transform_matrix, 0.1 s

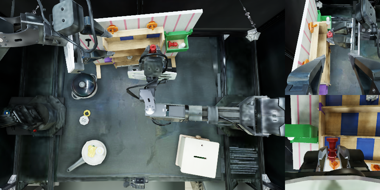R 221 -43 316, 98 -5 -20, 4 100 -3, 18. L 192 79 434, 12 -82 -56, -99 -14 -2, 39. Camera 15 -2 855, 11 -1 -99, 0 -100 1
right matrix: -0.200 0.043 0.979 0.221 -0.022 0.999 -0.048 -0.043 -0.980 -0.031 -0.199 0.316; gripper: 0.018
left matrix: 0.063 -0.990 0.123 0.192 -0.554 -0.138 -0.821 0.079 0.830 -0.017 -0.558 0.434; gripper: 0.039

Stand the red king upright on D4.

right matrix: -0.177 0.043 0.983 0.230 0.004 0.999 -0.043 -0.045 -0.984 -0.004 -0.177 0.330; gripper: 0.000
left matrix: 0.063 -0.990 0.125 0.192 -0.554 -0.139 -0.821 0.079 0.830 -0.018 -0.557 0.433
